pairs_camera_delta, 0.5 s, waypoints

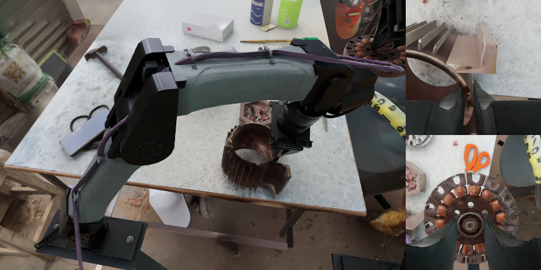R 340 -176 452, 5 -4 100, 100 -6 -5, 30. L 170 35 552, 2 29 96, 99 13 -6, 9. Camera 564, -8 -58 -81

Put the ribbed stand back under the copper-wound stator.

R: position x=+0 y=+0 z=+0 grip=-30 | L: position x=-119 y=-67 z=-18 rotation rx=+4.1 ry=-6.9 rz=-19.2 grip=-9
